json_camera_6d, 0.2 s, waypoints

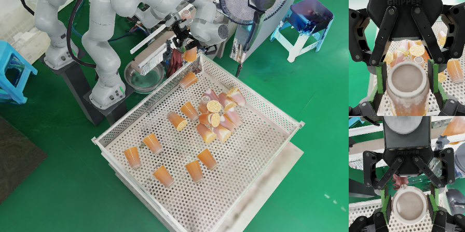R 97 -422 1605, -40 -7 91, 78 -55 30, 63. L 101 -404 1625, 54 83 12, -78 55 -30, 88. Camera 1399, 0 -47 -88
{"right": {"position": [0.097, -0.422, 1.605], "rotation": [-0.481, -0.832, -0.276, 0.779, -0.550, 0.299], "gripper": 0.063}, "left": {"position": [0.101, -0.404, 1.625], "rotation": [0.312, -0.072, -0.947, -0.780, 0.551, -0.298], "gripper": 0.088}}

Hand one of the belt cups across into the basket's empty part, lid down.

{"right": {"position": [0.106, -0.422, 1.590], "rotation": [-0.483, -0.829, -0.282, 0.775, -0.555, 0.303], "gripper": 0.023}, "left": {"position": [0.093, -0.416, 1.631], "rotation": [0.323, -0.065, -0.944, -0.776, 0.554, -0.304], "gripper": 0.088}}
